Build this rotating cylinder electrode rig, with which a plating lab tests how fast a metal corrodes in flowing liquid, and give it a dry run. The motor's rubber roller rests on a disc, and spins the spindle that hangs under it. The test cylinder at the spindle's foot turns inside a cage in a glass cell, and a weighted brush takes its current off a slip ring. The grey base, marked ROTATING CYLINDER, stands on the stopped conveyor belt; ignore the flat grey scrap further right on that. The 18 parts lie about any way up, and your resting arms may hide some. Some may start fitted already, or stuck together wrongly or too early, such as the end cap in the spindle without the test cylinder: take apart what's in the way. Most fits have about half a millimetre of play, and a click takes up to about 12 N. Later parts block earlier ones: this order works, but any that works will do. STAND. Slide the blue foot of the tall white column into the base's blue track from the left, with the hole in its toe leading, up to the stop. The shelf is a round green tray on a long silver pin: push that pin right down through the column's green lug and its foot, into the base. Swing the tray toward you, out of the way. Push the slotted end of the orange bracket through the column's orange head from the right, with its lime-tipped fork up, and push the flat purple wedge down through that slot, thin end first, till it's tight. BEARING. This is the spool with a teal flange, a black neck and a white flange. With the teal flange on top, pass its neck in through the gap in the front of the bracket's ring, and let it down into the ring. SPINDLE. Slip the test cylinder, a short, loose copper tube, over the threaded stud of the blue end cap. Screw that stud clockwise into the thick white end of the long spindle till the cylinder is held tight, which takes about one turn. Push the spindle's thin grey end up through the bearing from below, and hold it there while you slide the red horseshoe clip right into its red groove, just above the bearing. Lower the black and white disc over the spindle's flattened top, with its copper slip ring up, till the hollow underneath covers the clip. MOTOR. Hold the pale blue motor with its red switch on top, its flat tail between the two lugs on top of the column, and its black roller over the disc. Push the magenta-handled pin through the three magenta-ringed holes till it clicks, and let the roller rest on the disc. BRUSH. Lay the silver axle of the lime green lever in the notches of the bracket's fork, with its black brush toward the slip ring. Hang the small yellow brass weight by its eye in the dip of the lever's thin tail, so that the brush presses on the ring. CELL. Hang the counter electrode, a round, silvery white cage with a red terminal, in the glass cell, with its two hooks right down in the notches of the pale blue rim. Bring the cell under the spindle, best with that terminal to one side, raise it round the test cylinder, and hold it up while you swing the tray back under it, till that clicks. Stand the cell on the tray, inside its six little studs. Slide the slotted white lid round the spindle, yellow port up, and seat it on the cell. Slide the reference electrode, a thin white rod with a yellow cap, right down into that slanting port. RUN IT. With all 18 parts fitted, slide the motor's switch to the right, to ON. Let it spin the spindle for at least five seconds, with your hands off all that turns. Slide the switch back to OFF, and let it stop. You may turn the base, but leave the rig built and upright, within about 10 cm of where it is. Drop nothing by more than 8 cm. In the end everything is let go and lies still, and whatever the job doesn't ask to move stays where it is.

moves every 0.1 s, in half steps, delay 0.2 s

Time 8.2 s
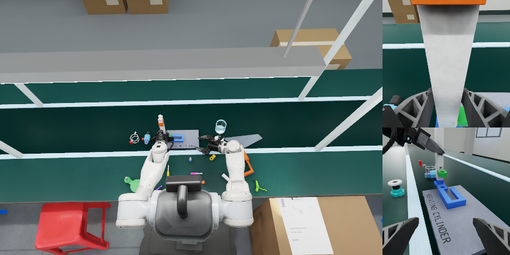C560 R504832411410529532533500594070e556785317 L449818427499551586600501501028e427791298

hold
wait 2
L499502502502498501490
L500504504504496505490
L499506502
L502504501
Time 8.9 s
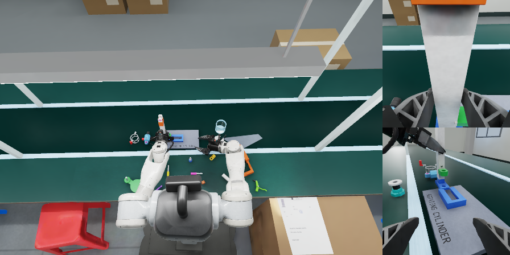C560 R504832411410529531533500594070e556785318 L449818428497549587600502502028e427791298

hold
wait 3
L500504500
L502504501
L502506501
L500508500
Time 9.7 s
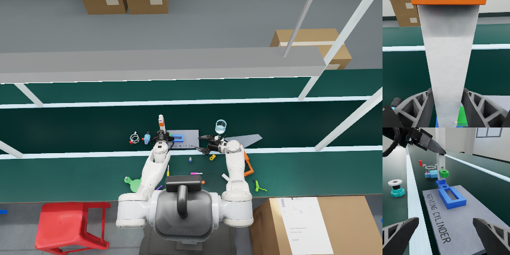C560 R504832411410529531533500594070e556785318 L449819428497549587600503502028e428791298

L500506500
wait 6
L500500500
hold
hold
hold
L503500499
L507500499
L512500500
L509500500
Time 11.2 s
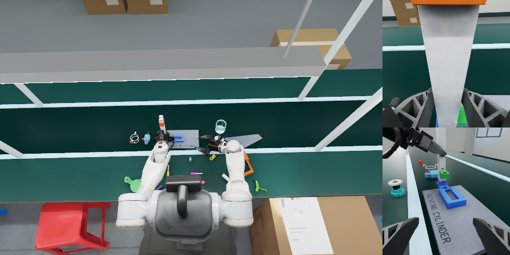C560 R504832411410529531533500594070e556785318 L450819429497549587600503502028e428791298

L507500499
L510500499
L512500500
L509500500
L509500500
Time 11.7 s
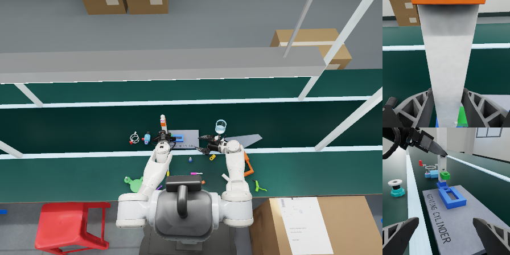C560 R504832411410529531533500594070e556785318 L452819428497549587600503502028e429791298

L507500499
L507500499
L507500499
L510500499
L513500501
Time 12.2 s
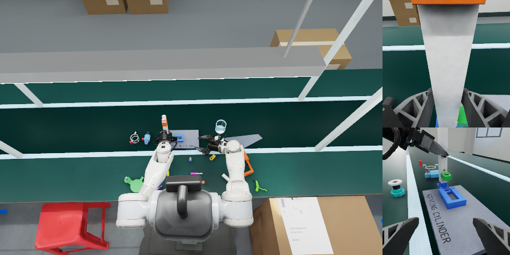C560 R504832411410529531533500594070e556785318 L454819428496549587600503503028e431792299

L516500500
L514500499
L512500500
L512500500
L510500499
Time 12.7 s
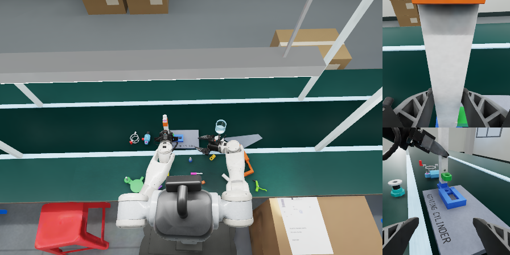C560 R504832411410529531533500594070e556785318 L455819429495549587600503503028e432792299

L510500499
L510500499
L510500499
L510500499
L510500499
L504500500
L500500500500500500490
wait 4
L500500500500500500516
L500500500500500500516
L500500500500500500514
L496500500
L496500500
hold
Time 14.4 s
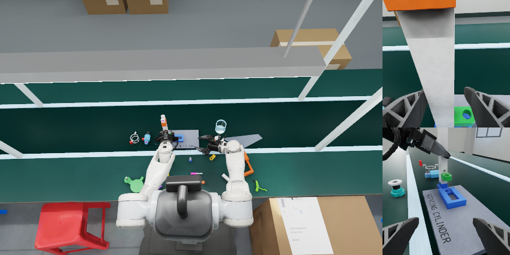C560 R504832411410529531533500594070e556785318 L455819429496549587600503503043e432792298

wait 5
L501486478
L501474453
L491500454501506498492
L479530468499514497492
L473544483498512499477
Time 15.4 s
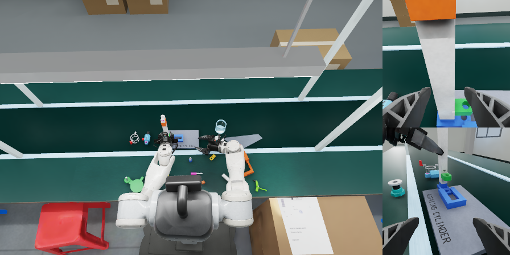C560 R504832411410529531533500594070e556785318 L455817422498548587600503501040e429792294

L478538495498510499481
L480544496498510499473
L474546497498510499481
L477566508497514498494
L476578523497514496500
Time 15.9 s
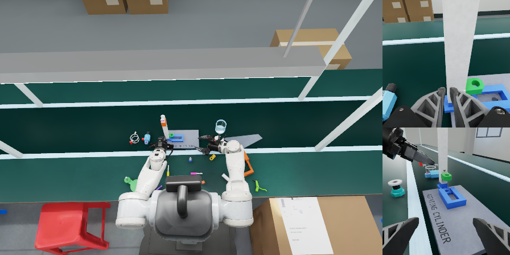C560 R504832411410529531533500594070e556785318 L449828419508549587599501490000e420790291

L489566537498508499500
L504548546
L511520529
L502510508
hold
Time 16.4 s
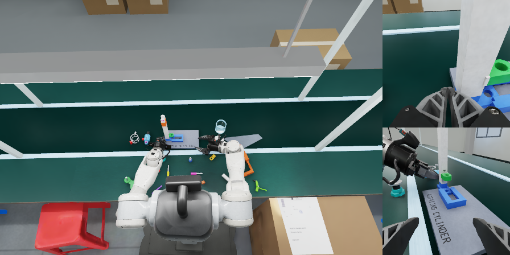C560 R504832411410529531533500594070e556785318 L447841428515549586599500483000e419789298

hold
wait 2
L507500499
L510500499
L509500500
L509500500
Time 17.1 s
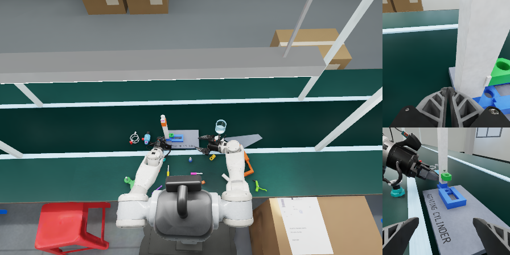C560 R504832411410529531533500594070e556785318 L448841428515550585599500483000e420789299

L509500500
L510500499
L512500500
L512500500
L512500500
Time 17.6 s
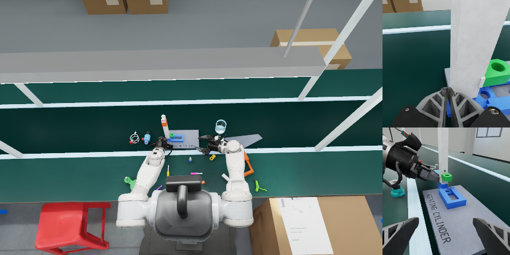C560 R504832411410529531533500594070e556785318 L450841428515550586599500483000e421789299

L510502499
L512502500
L510502499
L509500500
L510502499
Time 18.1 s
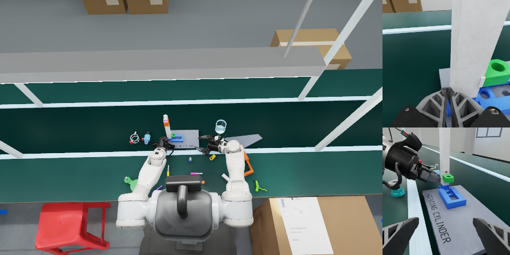C560 R504832411410529531533500594070e556785318 L453841428515549586599500483000e422790299

L510500499
L510502499
L510502499
L512502500
L509502500
